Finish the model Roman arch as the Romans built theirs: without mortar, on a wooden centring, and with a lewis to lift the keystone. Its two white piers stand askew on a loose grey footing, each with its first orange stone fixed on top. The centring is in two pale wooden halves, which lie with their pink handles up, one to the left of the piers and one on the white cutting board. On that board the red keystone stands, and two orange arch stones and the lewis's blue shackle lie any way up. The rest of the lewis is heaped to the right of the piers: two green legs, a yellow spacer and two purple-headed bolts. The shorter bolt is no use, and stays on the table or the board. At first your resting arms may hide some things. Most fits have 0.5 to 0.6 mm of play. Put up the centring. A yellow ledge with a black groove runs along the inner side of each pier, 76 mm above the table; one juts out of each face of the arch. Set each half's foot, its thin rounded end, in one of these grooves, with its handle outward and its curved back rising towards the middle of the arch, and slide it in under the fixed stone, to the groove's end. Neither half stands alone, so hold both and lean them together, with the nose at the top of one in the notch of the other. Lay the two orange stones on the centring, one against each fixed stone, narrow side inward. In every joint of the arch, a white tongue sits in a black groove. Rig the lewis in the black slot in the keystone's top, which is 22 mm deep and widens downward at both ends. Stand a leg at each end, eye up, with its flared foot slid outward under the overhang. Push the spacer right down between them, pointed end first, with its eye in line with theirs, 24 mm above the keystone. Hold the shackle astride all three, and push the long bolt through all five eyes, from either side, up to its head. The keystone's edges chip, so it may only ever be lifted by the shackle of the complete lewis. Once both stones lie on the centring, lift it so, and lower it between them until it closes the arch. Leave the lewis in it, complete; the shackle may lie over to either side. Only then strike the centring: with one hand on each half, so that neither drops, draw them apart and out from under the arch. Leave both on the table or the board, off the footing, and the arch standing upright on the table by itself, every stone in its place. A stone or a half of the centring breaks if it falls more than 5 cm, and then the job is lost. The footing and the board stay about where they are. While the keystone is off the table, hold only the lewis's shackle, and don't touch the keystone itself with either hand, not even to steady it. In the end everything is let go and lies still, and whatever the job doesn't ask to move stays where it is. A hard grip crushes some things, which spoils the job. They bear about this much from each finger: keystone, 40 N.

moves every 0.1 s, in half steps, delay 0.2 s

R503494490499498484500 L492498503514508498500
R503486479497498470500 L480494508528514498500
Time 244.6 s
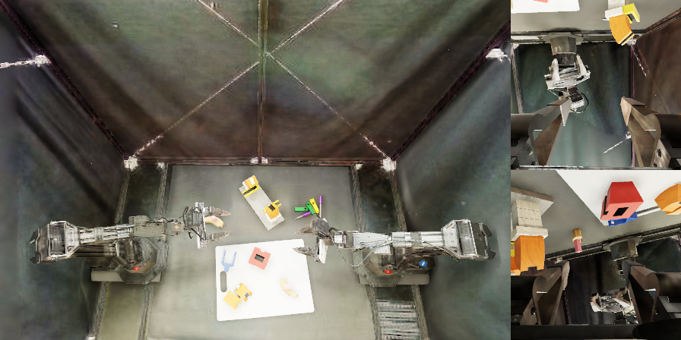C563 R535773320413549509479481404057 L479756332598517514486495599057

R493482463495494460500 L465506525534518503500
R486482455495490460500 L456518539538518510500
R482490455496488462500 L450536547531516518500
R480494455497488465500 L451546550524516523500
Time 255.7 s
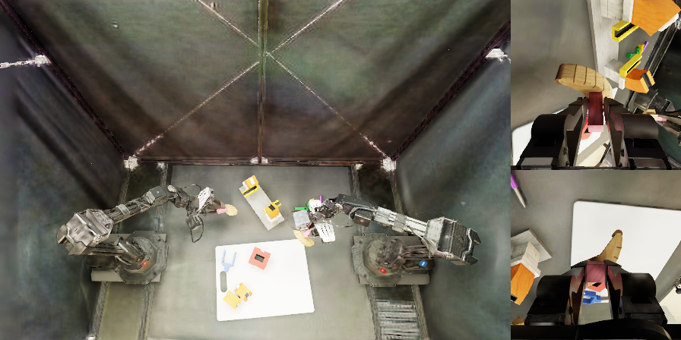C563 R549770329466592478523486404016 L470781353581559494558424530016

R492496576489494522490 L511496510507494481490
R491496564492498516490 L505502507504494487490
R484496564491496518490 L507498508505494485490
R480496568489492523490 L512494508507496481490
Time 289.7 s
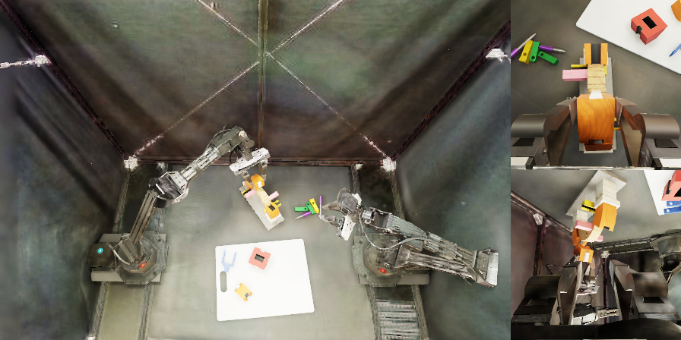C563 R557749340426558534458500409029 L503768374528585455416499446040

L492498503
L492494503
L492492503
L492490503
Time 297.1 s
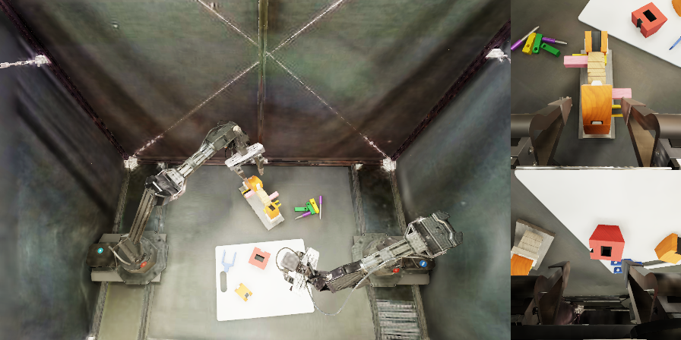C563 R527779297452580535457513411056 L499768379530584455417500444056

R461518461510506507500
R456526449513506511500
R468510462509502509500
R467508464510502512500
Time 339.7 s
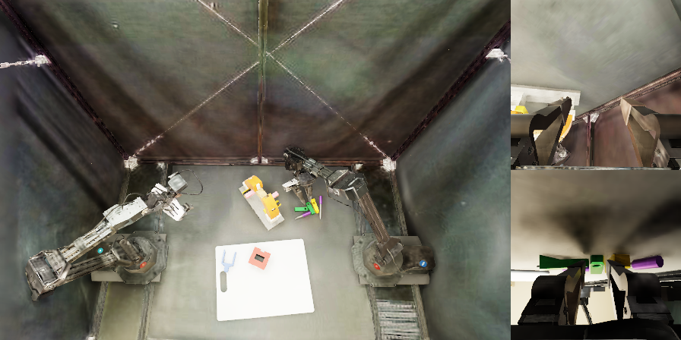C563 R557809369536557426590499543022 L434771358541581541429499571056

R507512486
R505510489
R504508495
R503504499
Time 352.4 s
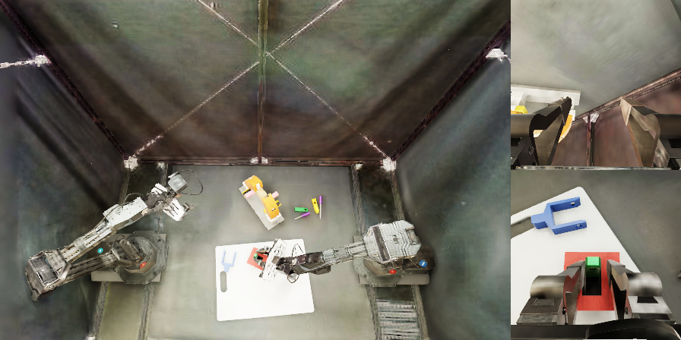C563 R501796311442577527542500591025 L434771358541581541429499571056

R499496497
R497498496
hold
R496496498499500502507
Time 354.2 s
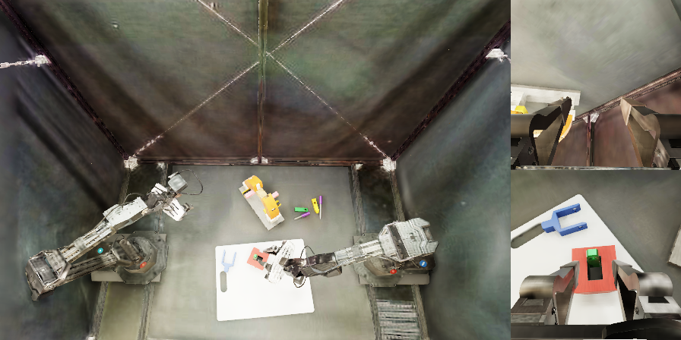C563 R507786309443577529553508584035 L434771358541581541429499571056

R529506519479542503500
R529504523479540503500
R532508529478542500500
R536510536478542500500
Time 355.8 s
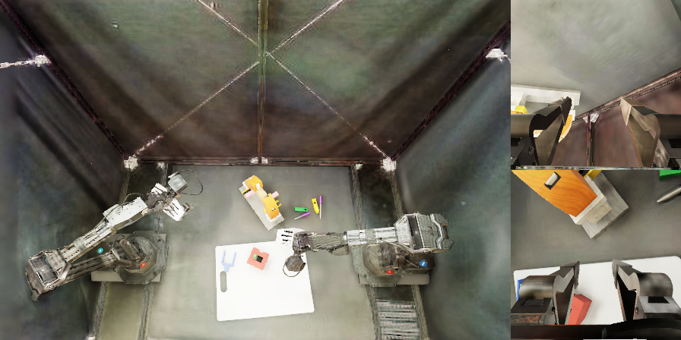C563 R528786332465589531591539489035 L434771358541581541429499571056

R542524550477546502500
R543524548475546501500
R544524546474546503500
R540526546474546503500
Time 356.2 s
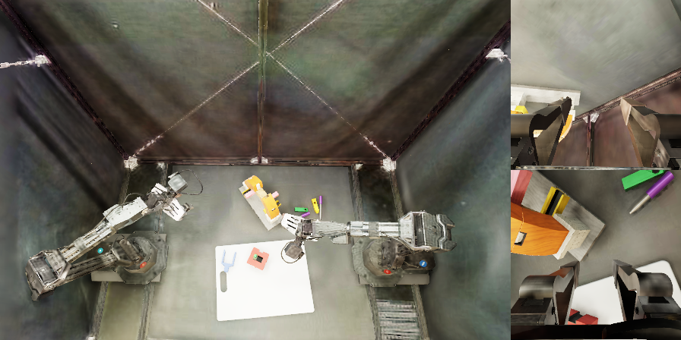C563 R534788341470592527584538462035 L434771358541581541429499571056

R535528546475546501500
R534530544475546501500
R534530544475546501500
R532528540474546503500
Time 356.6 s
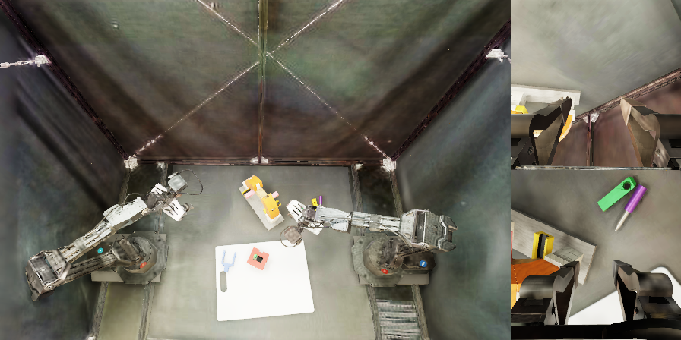C563 R540790349474594521570534437035 L434771358541581541429499571056

R531526537474546503500
R526526533474546503500
R523526531474546503500
R519524529476546504500
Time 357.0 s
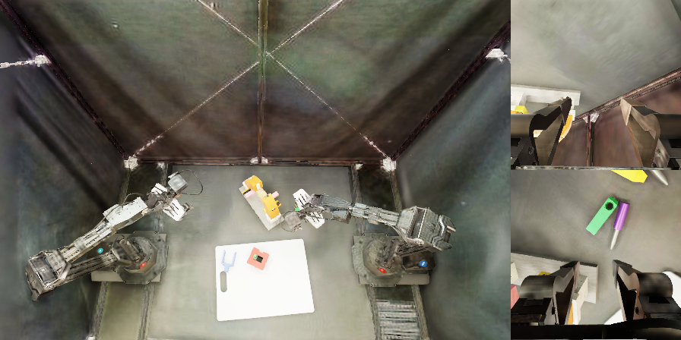C563 R545792355476596514551525418035 L434771358541581541429499571056

R518524527476546504500
R514524522474546503500
R511524519474546503500
R509524513474546503500
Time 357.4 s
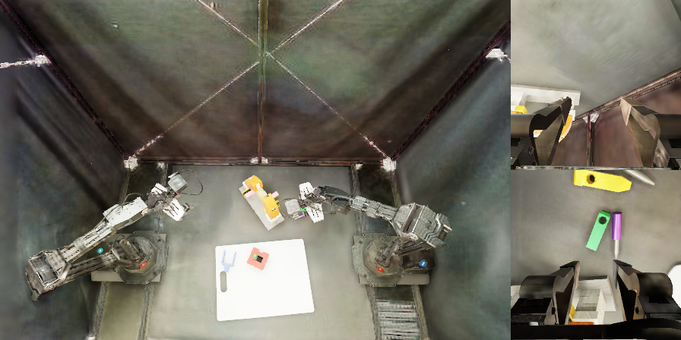C563 R548795360476597508527514405035 L434771358541581541429499571056

R506524510476546504500
R503526508483532503500
R498526504490518502500
R496528503494510499500
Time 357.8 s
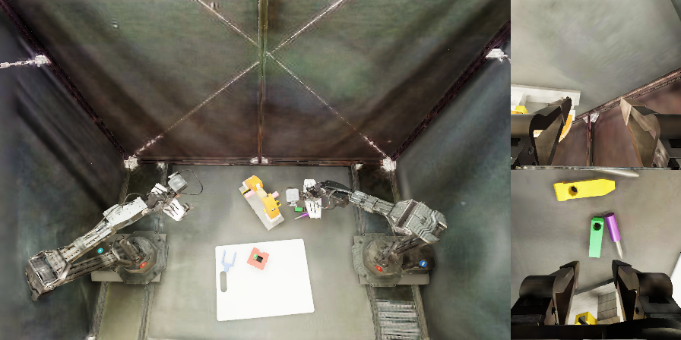C563 R548797361474597502504503400035 L434771358541581541429499571056

R499528502495508497500
R499530502495506497500
R500524500496506500500
R502518501496506498500
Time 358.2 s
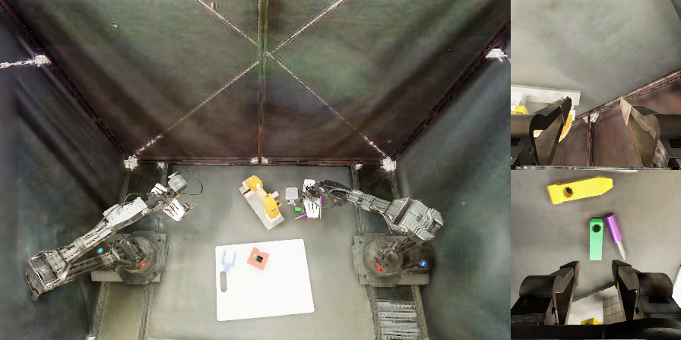C563 R548800362474597501501501400035 L434771358541581541429499571056

R503516499
R505516498
R504512500
R505512498
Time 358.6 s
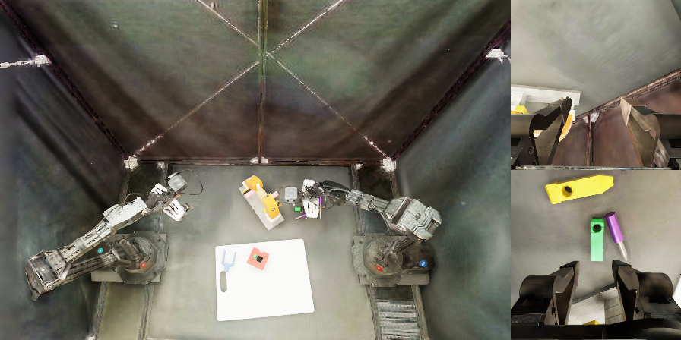C563 R547800362474596501501501400035 L434771358541581541429499571056

R504510497
R503508499
R500504500
hold
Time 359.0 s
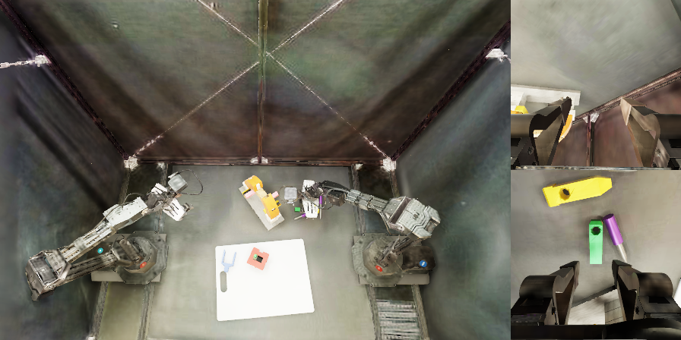C563 R547802362475597500499500400035 L434771358541581541429499571056

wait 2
R498512499
R494524499
R496520498
R496520498
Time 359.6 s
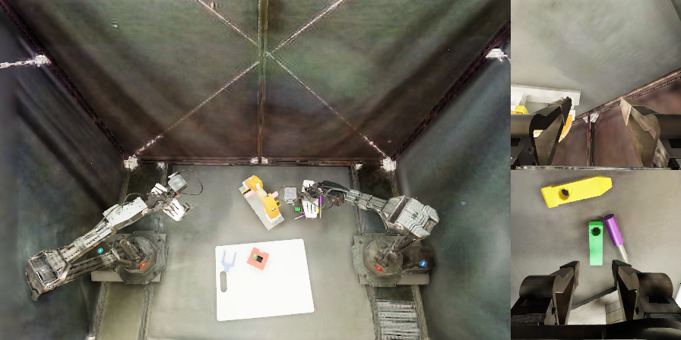C563 R547803362474597500499500400035 L434771358541581541429499571056

R497522496
R496522494
R496520494
R496514494
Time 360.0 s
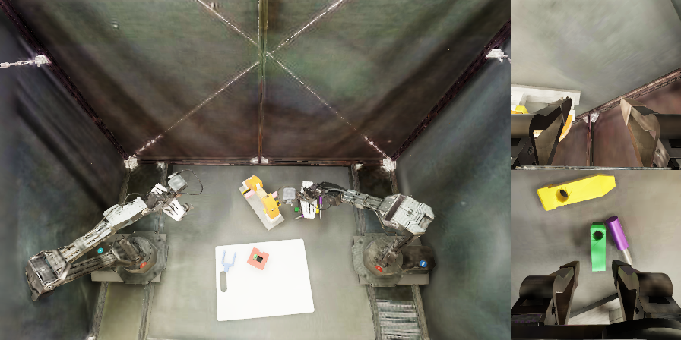C563 R546807363474597501497500400035 L434771358541581541429499571056

R496514494
R496516494
R496516494
R499512493500498500494
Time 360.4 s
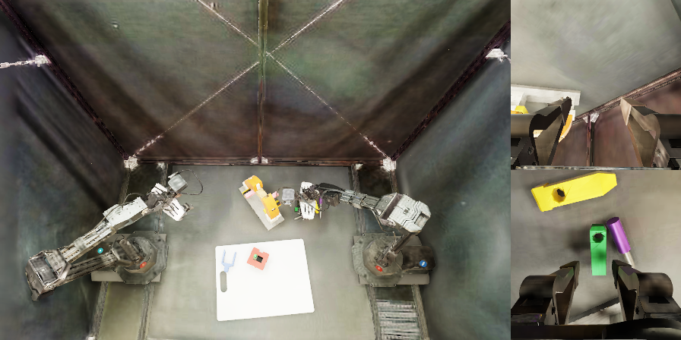C563 R546809363474597501497500400035 L434771358541581541429499571056

R499506493500498500494
R499502493500496500495
R501502494
R501502494
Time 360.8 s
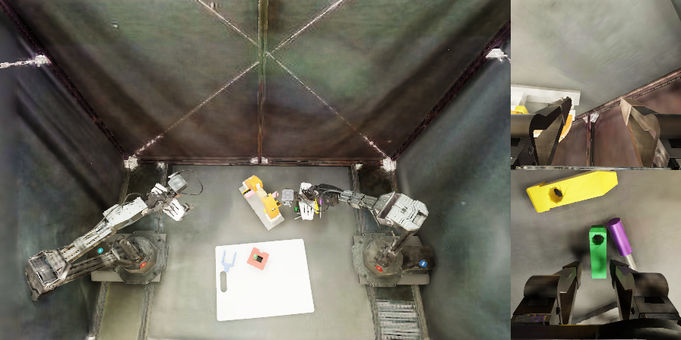C563 R545810363474597501496500400029 L434771358541581541429499571056

R501502494
R500500496
R500502496500498500495
R501500498500498500495
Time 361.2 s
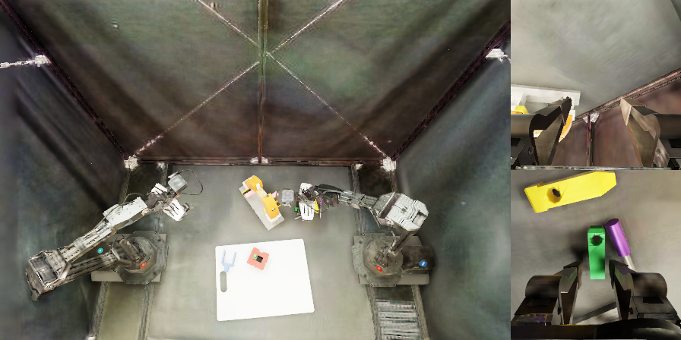C563 R545810362474597500497500400028 L434771358541581541429499571056

hold
hold
hold
hold
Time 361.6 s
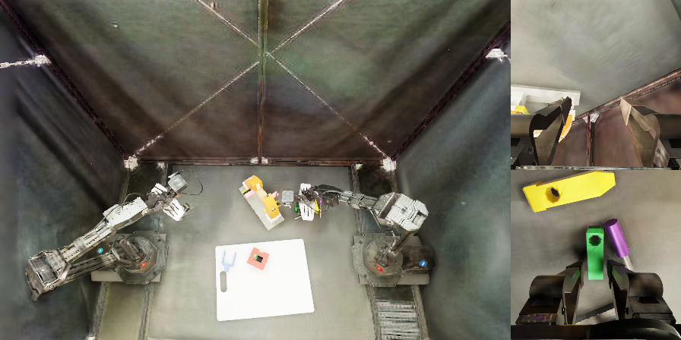C563 R545811362474597500498500400024 L434771358541581541429499571056

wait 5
R499498502500500500494
R500500500500500500494
R499500502500502500488
R498498504502502501490
R499500502500500500491
R499500502500500500494
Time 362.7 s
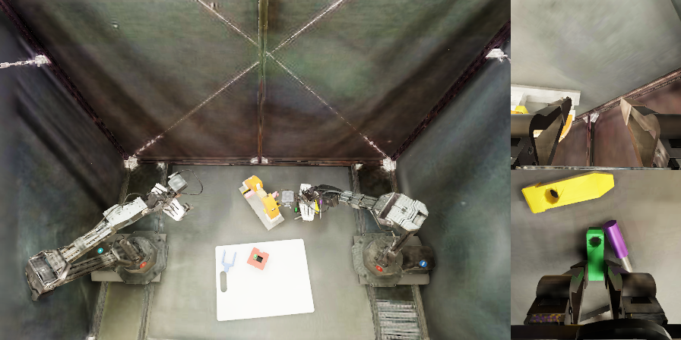C563 R546811361474597500499500400016 L434771358541581541429499571056

R499500502500502500494
R499500502500502500504
hold
hold
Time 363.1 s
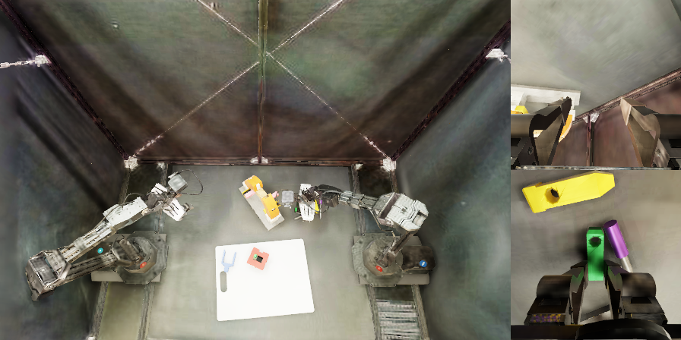C563 R545811362474597500498500400016 L434771358541581541429499571056

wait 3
R497478496502510501500
R494456490501520503500
R493450483503530504500
R495456478503538504500
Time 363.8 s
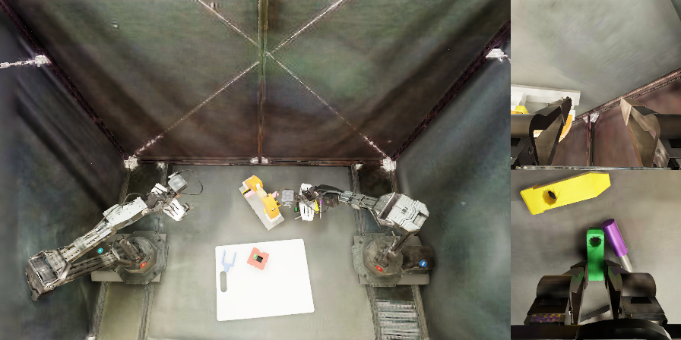C563 R545809361475597501493499400016 L434771358541581541429499571056

R498468468500540500500
R500470464500540500500
R501474458500540500500
R500470455500538500500
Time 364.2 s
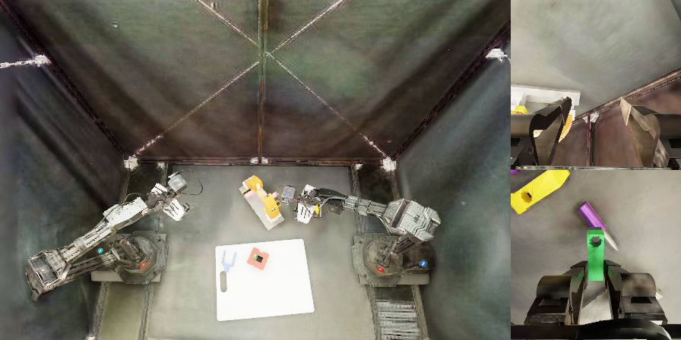C563 R543801357474596509464499407016 L434771358541581541429499571056

R496468454500538500500
R492466452502540501500
R492470449502540501500
R493474445500538500500
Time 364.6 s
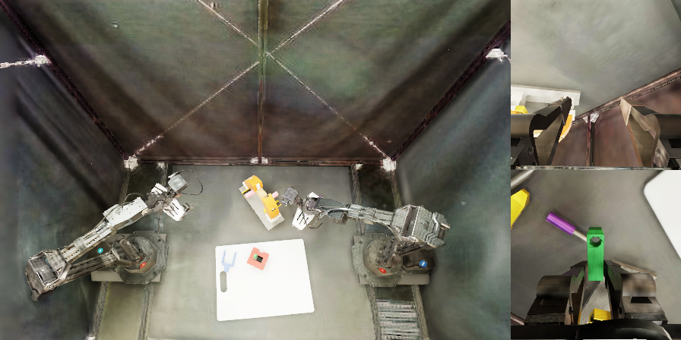C563 R542796350476596514442498419016 L434771358541581541429499571056

R492474443500538500500
R491474442500538500500
R490480439501540498500
R492488440502540496500
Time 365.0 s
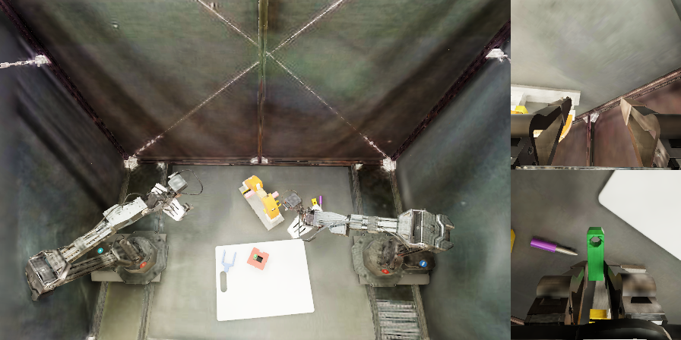C563 R541792339481596519422497438016 L434771358541581541429499571056

R492490440502540496500
R490492439502538496500
R492494440502540496500
R491496437501540498500
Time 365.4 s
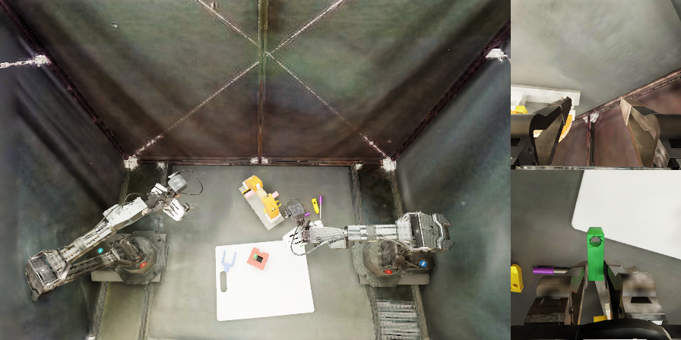C563 R540790326489597523406497466016 L434771358541581541429499571056

R492500438501540498500
R491502437501540498500
R492504440502540496500
R493506441502540496500
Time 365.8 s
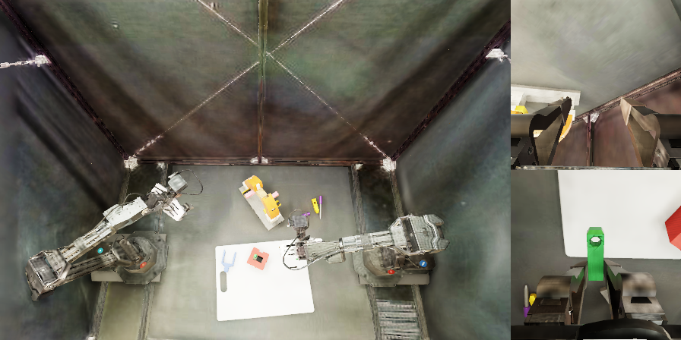C563 R538789316494597524401497489016 L434771358541581541429499571056

R493510441502542496500
R494512444501542498500
R494514448499542497500
R495516451499542497500
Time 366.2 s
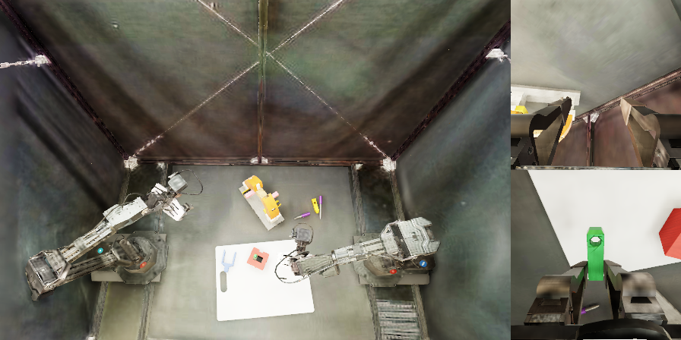C563 R537791305502597525402497517016 L434771358541581541429499571056

R494518453501542498500
R496520454501542498500
R495520460500542496500
R495520464499540497500
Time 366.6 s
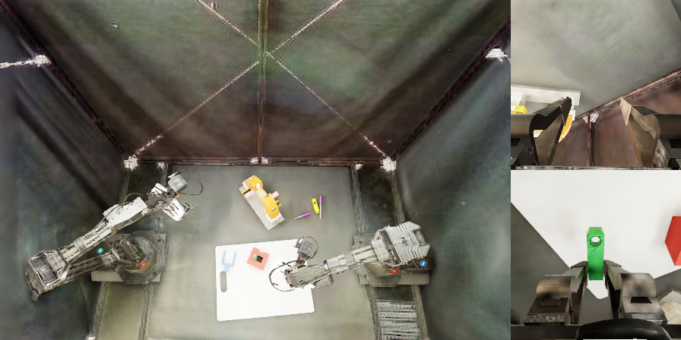C563 R536794296508597522410497545016 L434771358541581541429499571056

R497522470499542497500
R500522473501542498500
R502526479501540498500
R502528483499540497500
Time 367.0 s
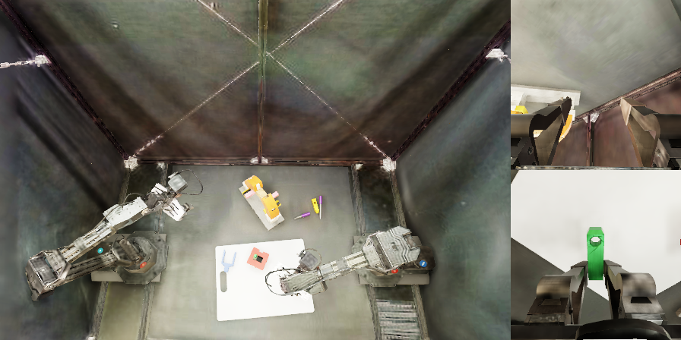C563 R535798290515597518426498567016 L434771358541581541429499571056

R502530492499526497500
R503528499502512496500
R505526503
R506524505
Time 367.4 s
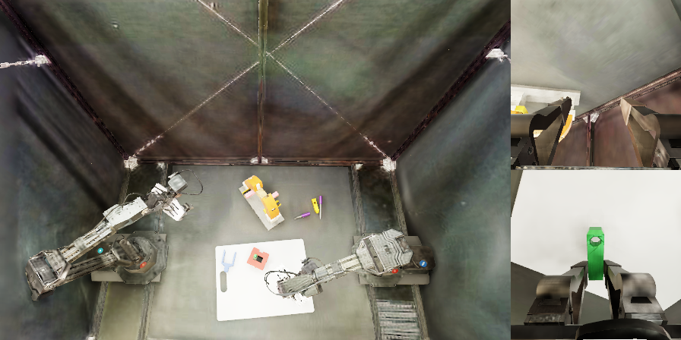C563 R535803286519597515442499581016 L434771358541581541429499571056

R509520504502502496500
R512520508
R510520507
R510522507
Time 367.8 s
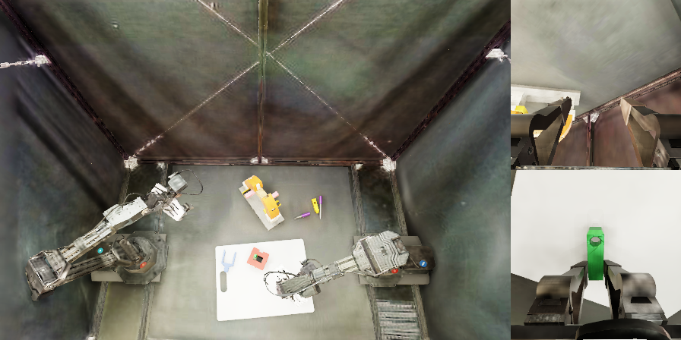C563 R535806286519597514443499582016 L434771358541581541429499571056

R510518507
R510510507
R508506506
R510506507
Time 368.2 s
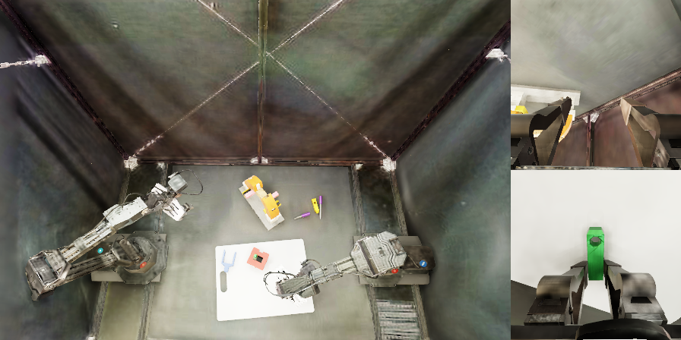C563 R535808286519597514443499582016 L434771358541581541429499571056

R510506507
R507504508
R508504506
R506502505
R505502503
R505502503
hold
R504502502
hold
R504502502
R504502502
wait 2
R502502501498500499514 L513480482503500495500
R503502499498500499507 L525460463506502492500
